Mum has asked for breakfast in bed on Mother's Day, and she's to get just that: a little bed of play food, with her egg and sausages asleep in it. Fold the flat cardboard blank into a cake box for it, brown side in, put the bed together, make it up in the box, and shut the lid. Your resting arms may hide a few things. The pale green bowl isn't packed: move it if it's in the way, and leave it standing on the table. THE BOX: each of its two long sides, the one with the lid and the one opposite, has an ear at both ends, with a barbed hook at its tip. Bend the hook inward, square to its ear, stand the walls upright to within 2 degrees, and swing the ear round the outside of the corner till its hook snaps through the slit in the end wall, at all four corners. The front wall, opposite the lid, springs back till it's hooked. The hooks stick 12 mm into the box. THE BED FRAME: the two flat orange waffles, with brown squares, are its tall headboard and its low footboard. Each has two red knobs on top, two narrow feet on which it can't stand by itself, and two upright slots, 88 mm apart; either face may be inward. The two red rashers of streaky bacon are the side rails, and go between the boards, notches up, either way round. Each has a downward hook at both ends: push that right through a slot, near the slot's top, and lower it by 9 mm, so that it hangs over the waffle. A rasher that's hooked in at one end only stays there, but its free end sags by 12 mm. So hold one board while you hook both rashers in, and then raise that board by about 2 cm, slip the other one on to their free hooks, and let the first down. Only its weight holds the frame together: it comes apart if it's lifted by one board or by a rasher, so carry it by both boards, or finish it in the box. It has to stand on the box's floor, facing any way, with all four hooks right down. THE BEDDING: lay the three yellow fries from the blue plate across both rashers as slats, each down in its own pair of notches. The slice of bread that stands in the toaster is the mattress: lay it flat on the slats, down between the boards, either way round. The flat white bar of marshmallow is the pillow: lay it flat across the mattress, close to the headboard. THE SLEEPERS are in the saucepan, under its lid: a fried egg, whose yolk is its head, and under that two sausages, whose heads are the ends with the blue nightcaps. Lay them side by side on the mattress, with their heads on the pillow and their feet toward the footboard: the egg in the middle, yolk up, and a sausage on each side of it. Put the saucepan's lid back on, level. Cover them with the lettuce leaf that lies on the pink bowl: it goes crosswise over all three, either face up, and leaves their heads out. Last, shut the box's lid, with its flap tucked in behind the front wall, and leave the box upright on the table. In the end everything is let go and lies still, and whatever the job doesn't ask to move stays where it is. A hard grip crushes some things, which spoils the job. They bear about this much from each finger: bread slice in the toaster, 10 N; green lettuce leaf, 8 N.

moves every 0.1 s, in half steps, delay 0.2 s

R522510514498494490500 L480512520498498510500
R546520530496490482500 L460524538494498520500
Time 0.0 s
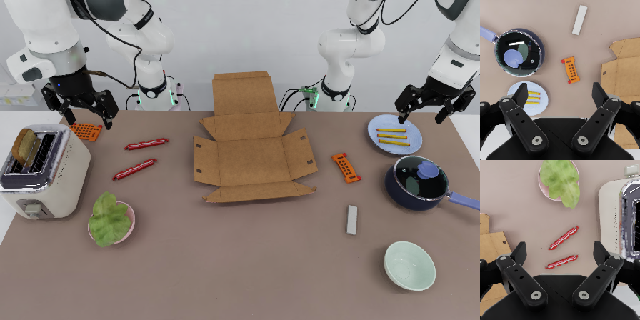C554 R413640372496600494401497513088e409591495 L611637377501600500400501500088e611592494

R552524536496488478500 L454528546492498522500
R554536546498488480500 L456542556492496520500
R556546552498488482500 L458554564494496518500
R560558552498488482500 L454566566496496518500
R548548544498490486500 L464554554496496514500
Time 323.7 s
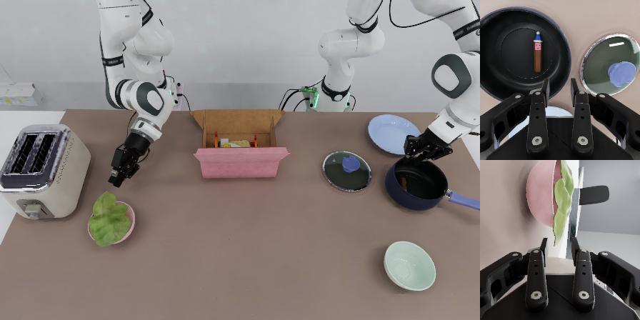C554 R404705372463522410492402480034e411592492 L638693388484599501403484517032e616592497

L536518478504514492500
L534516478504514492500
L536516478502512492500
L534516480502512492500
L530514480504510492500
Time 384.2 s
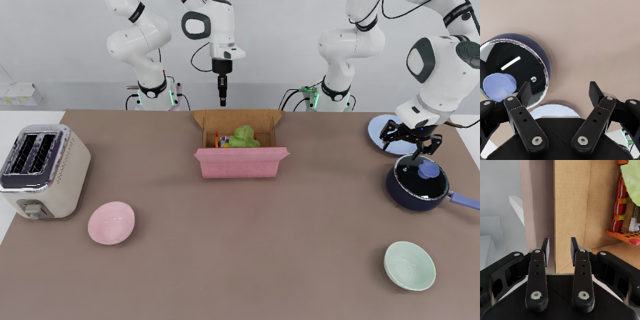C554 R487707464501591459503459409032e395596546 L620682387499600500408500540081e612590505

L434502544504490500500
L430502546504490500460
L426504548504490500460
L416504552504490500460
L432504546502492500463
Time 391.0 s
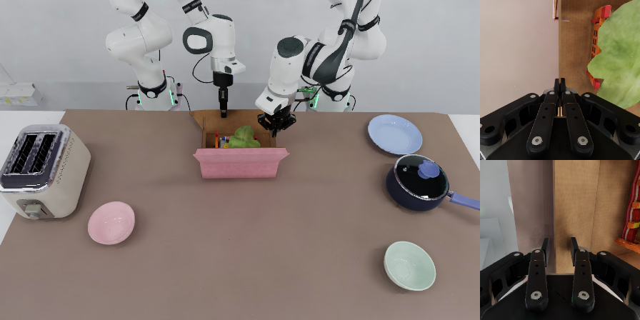C554 R488718460501592460503460408032e407593539 L534704424499600500400499497004e600590512

R496466470510500500500
R496454458520500500500
R496448458530498502500
R500454462538498502500
R506464468540498502500 L498500506
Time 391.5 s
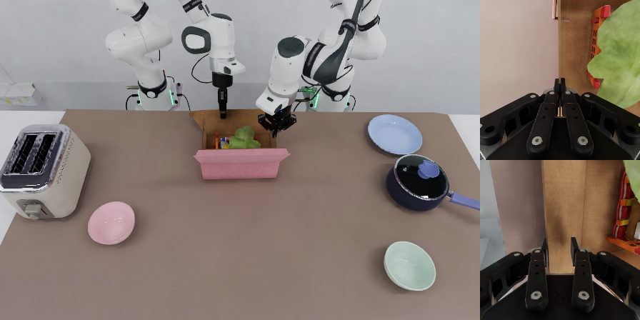C554 R487712453500593464502464407032e406592536 L534704423498600499400498497004e600590512

R510480482534498500500 L500500506
R514492488530496500500 L500500506
R514498494528496498500 L500500506
R514496496526496498500 L500500506
R514496498524496498500 L500500506
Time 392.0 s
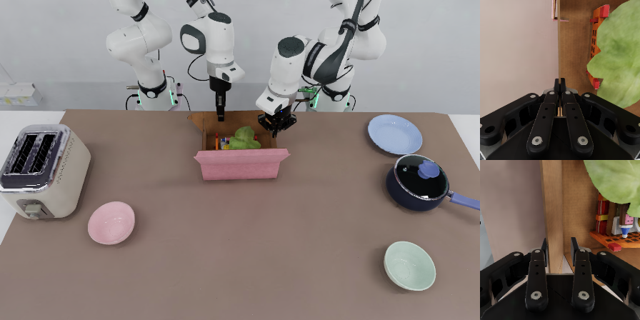C554 R486707444499598478501478402032e406590528 L534704423498600499400498497004e600590512

R514494500522496498500 L500500506
R514496506518496498500 L500500504
R514494508524496496500 L500500504
R512494508532496496500 L500500504
R512492506534496496500 L500500504
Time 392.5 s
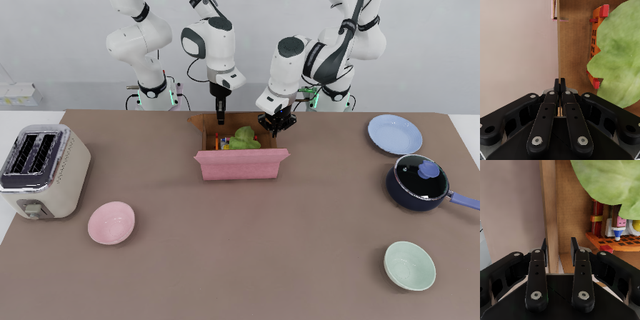C554 R486706441498599486501486401032e409589522 L534704423498600499400498497004e600590512

R514492506528496496500
R518496510520496496500
R518498518514496496500
R518498522512496494500
R516496524510496494468
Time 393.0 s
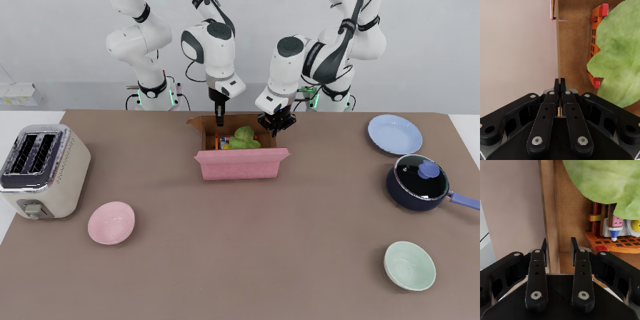C554 R485705439497600496501496400032e410589518 L534704423499600500400499498004e600590512

R514496524510496494468
R512496520508496496469
R508496512506498498484
R504496506
R502496504
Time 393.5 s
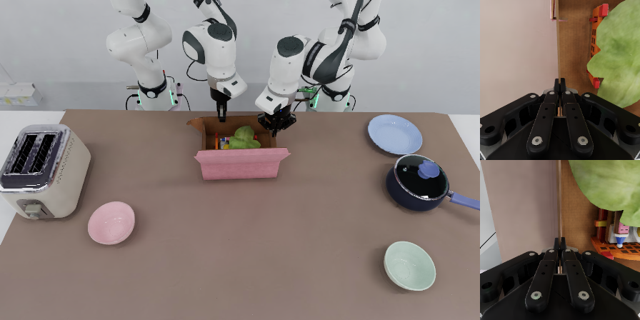C554 R487705441499600500502500400004e411589517 L534704424499600500400499498004e600590512

R502498504
hold
hold
hold
hold
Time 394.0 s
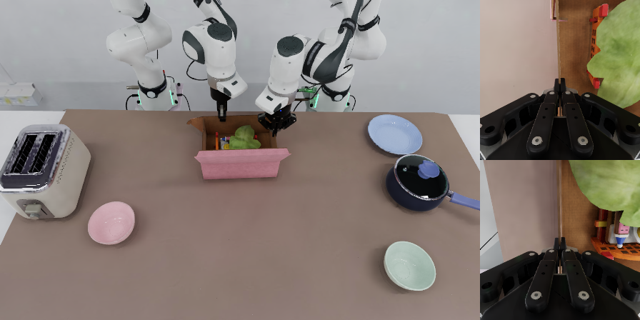C554 R487705441499600501503501400004e411589517 L534704424499600500400499498004e600590512

hold
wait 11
L498502500500500500525
L498502500500500500525
L498500500500500500524
L500502504502500498512
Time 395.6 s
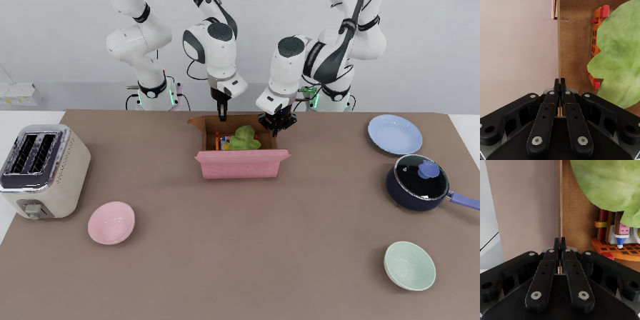C554 R488705442499600501503501400004e411589517 L534704423498600499400498497016e600590512

R498500496 L502502504
R498500496 L502502504
R498500496 L502502504
R498500496 L502502504
R498500496 L502502504
R498500496 L500502504
R498500496
R498500496 L498466500
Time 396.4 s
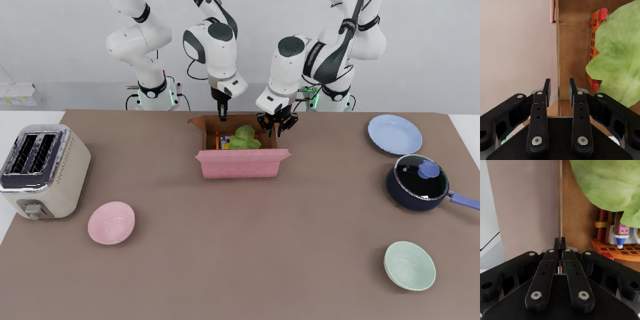C554 R488705442499600501503501400004e411589517 L534704424498600500400498497029e600590512

R498500496 L498430500
R498500496 L500406500498490500500
R498500496 L506394502496480502500
R498500496 L518412514496464502500
R498500496 L526434524496454502500
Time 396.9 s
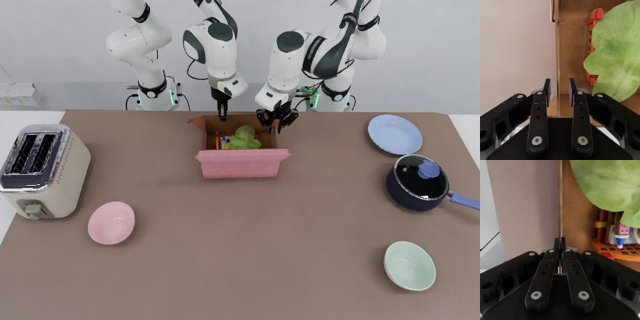C554 R488705442499600501503501400004e411589517 L533696423499600501400499495029e601590515

R498500496 L534460534498446502500
R498500496 L542478538498444500500
R498500496 L548494542500442500500
R498500496 L552502546498442498500
L554508548498442498494
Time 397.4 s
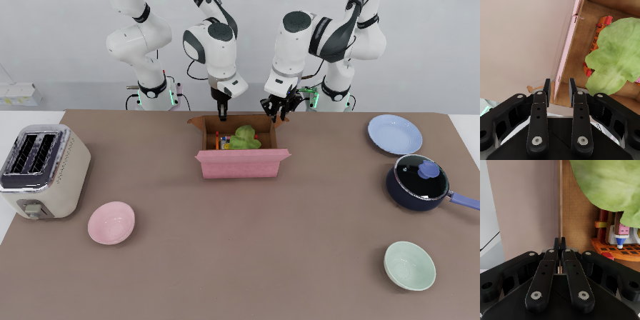C554 R488705442499600501503501400004e411589517 L536688428499600502405499468029e603591523

L554512548498442496494
L550518546496444496494
L544520540496450496500
L536518534496458496500
L530518524494466498500
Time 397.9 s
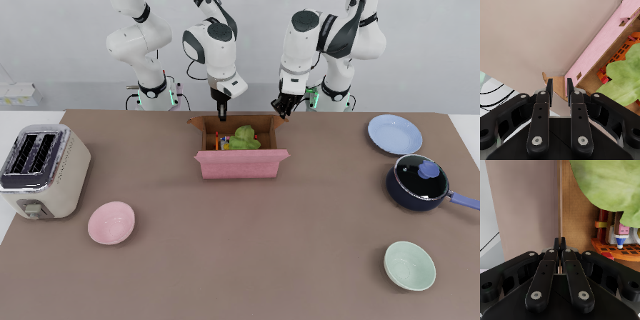C554 R487705442499600501502501400004e411589517 L544691436500600504424502435022e604592532

L524516516492470498500
L520516510492474500500
L516514506490476500500
L516514504490478502500
L514514502488478502500
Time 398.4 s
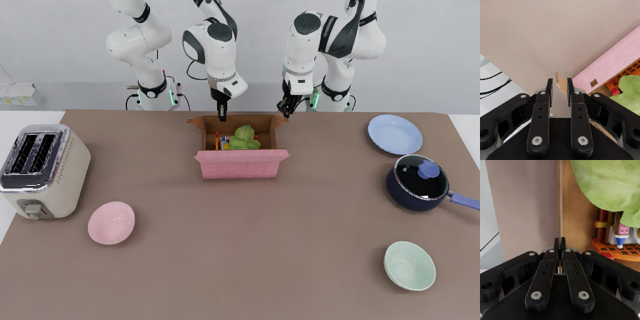C554 R487705442499600501502501400004e411589517 L546695440501600505436504423022e603593536

L514510502488484500500
L512504500490488500500
L510500498490492500500
L510498496490494502500
L510498494490494502500
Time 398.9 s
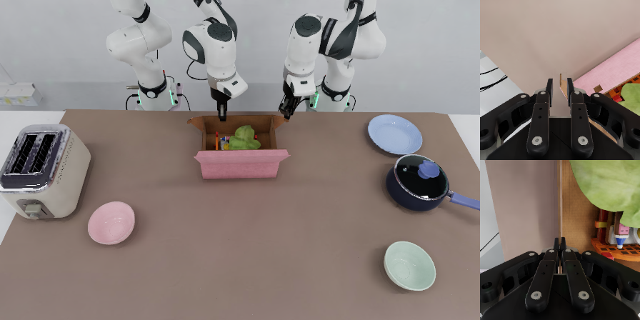C554 R488705442499600501502501400004e411589517 L547697441501600504441504419022e603594538

L510498496490494500500
L510496498492496500500
L506496500494498500500
L502496500
hold
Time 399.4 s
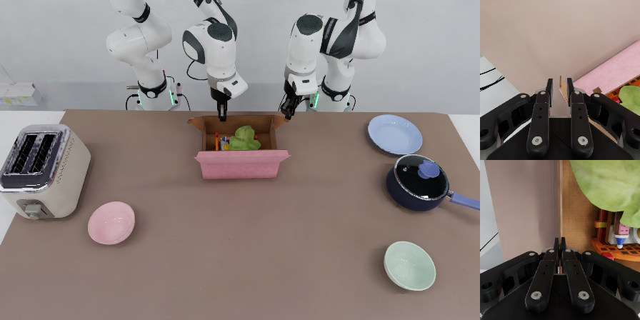C554 R488705441499600501502501400004e411589517 L548697440500600501443501418022e603595540

hold
L498502498
L496504498
L496504498
L496504498
L496504498
L496504498
L496504498
L496502498
L496502498
hold
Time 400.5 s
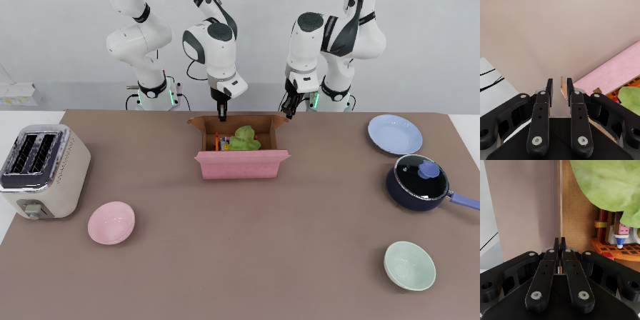C554 R488705441499600501503501400004e411589517 L549697440500600499444500417022e603595542

hold
L498496498
L498494500
L498494500
L498496500
hold
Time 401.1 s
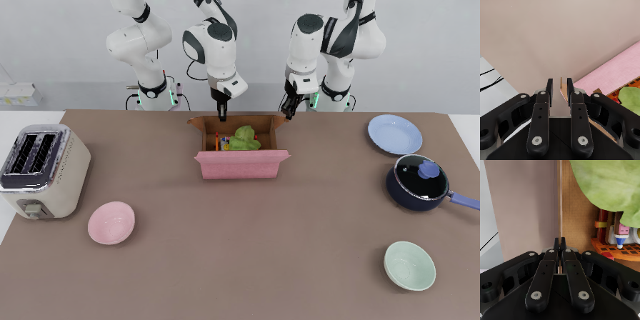C554 R488705441499600501503501400004e411589517 L548697440500600500444500417022e603595541

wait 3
L502516502
L502534500
L502550500
L502562498
L502554498
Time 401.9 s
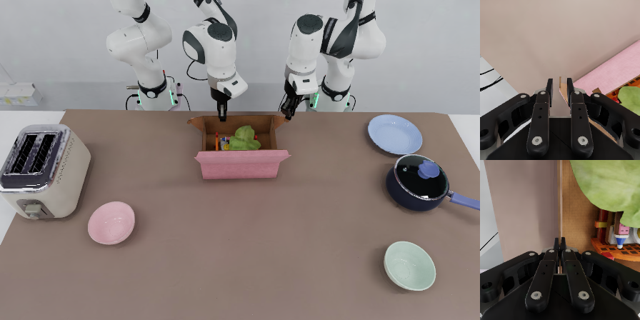C554 R488705441499600501503501400004e411589517 L548698440500600500443500418022e602595540

L504538500
L504520500
L506510500
L506508500
L506506500496498498478
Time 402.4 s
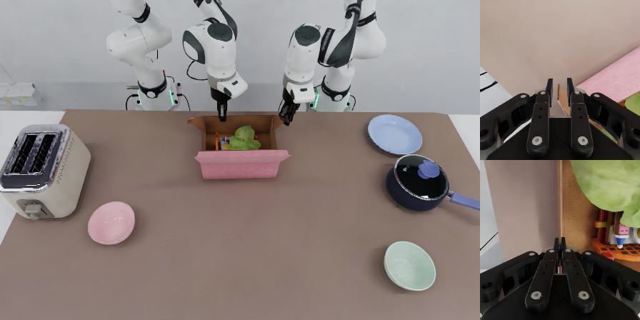C554 R488705441499600501503501400004e411589517 L547705440499600502443501418022e602593536

L508506500496498498478
L508504500496496498479
L506502500498496500495
L506500500
L506498500
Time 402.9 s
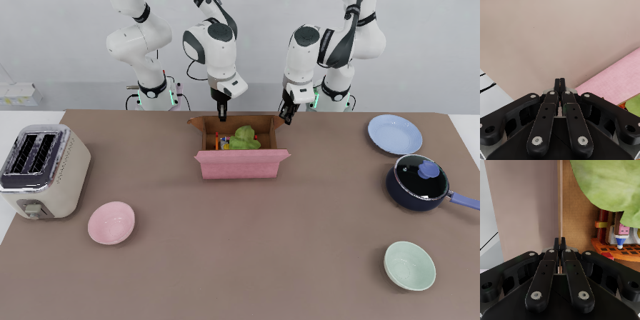C554 R487705442499600501503501400004e411589517 L547706440500600501443501418004e601593536

L506498500
L506498500
L506498500
L506498500
L506498500
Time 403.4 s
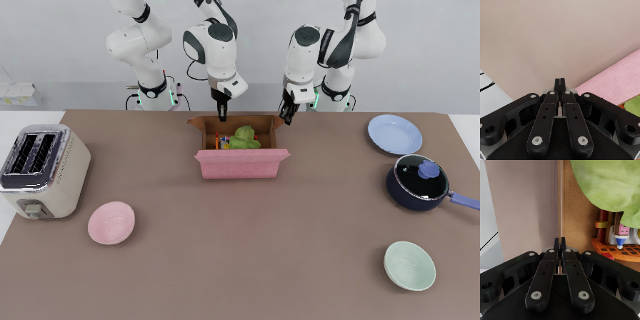C554 R488705442499600501503501400004e411589517 L548706440499600500444500417004e601593536

L504498498500516498497
L500500496500532498497
L498500494500546498497
L498500492500554498497
L496500490500556498497
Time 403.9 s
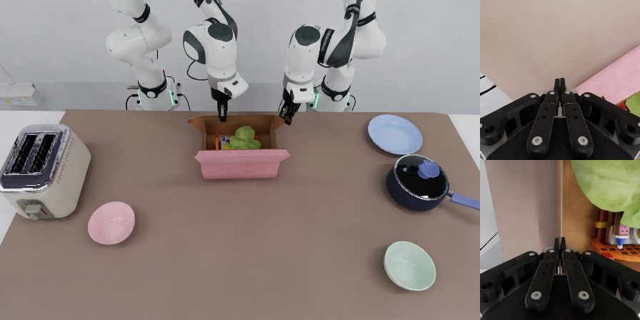C554 R488705442499600501503501400004e411589517 L548706439499600500437499423003e601594537

L496500488500558498497
L494500486502558498497
L492502486502560498497
R496502502 L490504484502560498497
R494502502 L488504484504560498497
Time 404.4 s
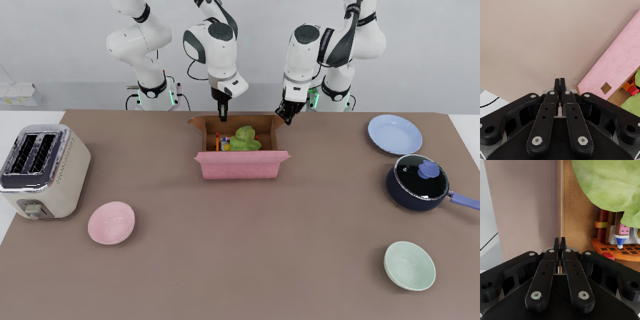C554 R488705441499600501503501400004e411589517 L547705439499600498417499444003e602593536

R494502502 L488504482504560498497
R494502502 L488504482504560498497
R494502502 L486504482504560498497
R494502502 L486504482504558498497
R494502502 L486504480504558496497
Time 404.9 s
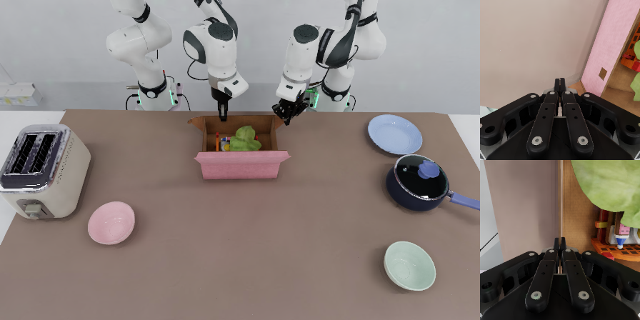C554 R488705441499600501503501400004e411589517 L546705439499600498403498475003e604593535

R494502502 L484504480504558496497
R494502502 L484504480504560496497
R496502502 L484504480506560496497
R496502504 L484504482506560498497
R496502504 L484504482504560498497
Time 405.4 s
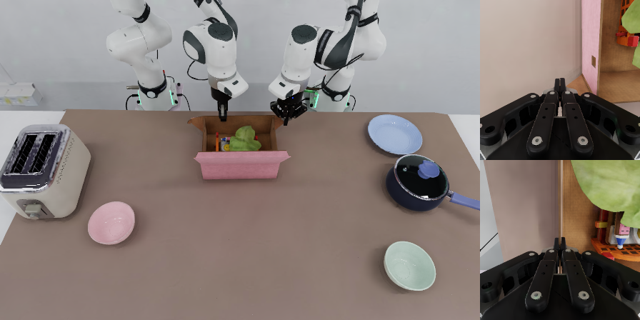C554 R488705441499600501502501400004e411589517 L545705438499600498401499512003e605592532

R498502504 L484504482504558498497
L486504480504558496497
L488504482504544496497
L490504486506530496497
L492504488506518496497
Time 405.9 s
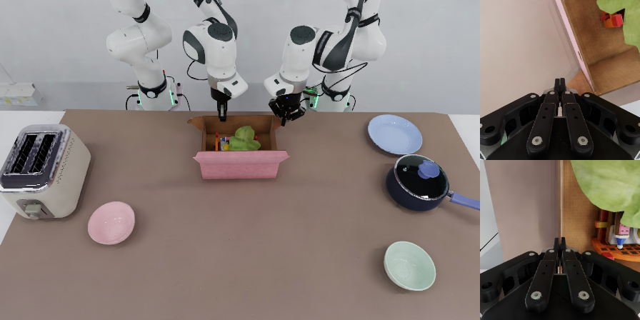C554 R488705441499600501502501400004e411589517 L543705438498600498409499542004e606591530

L494502490504514496497
L494502490504512496515
L494502490504510496515
L496502490504508496515
R506496498 L492502494506504498500
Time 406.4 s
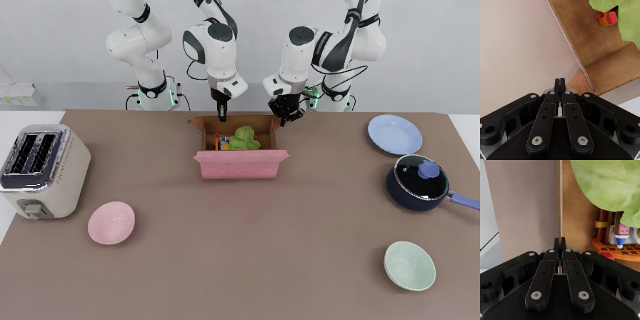C554 R487705442499600501502501400004e411589517 L543705437499600498412500547009e606591528

R506494498 L488504498
R506494498 L490504500
R506494498 L494502502
R506494498
R506494498
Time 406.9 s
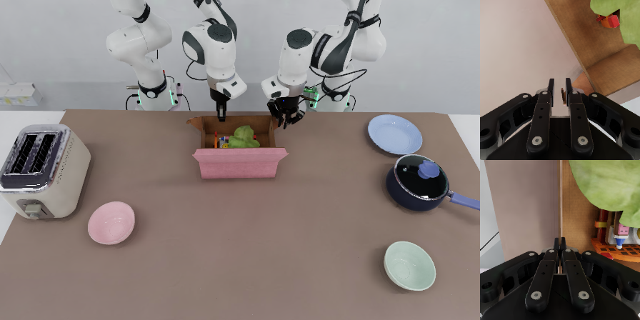C554 R487706442498600502502502400004e411589517 L543706436500600500413500550018e606591524

R506494498 L502496502
R506494498 L502496502
R506494498 L502496502
R506496498 L502496502
R506498498 L502496502
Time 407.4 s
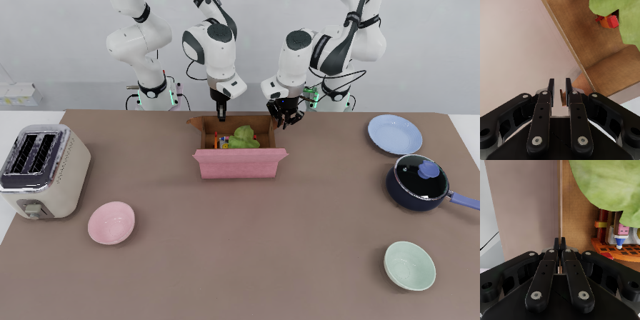C554 R487705442499600501502501400004e411589517 L542706436500600501413500550018e606590523

R506500500 L502496502
R506500500 L502496502
R506500500 L502496502
R506500500 L502498502
R506500500
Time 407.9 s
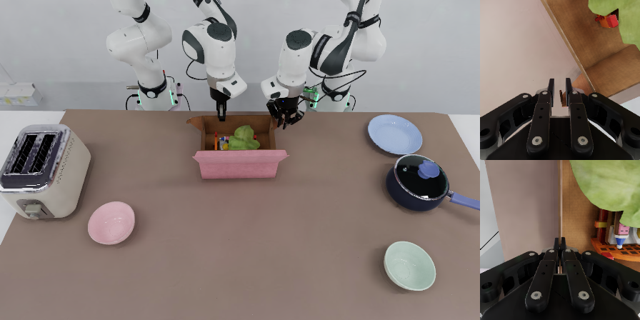C554 R487705442499600501502501400004e410589517 L542706436500600500413500550018e606590524

R506500500 L502502504
R504500500 L502502504
L502504504
L502504502
L502504502
L502504502
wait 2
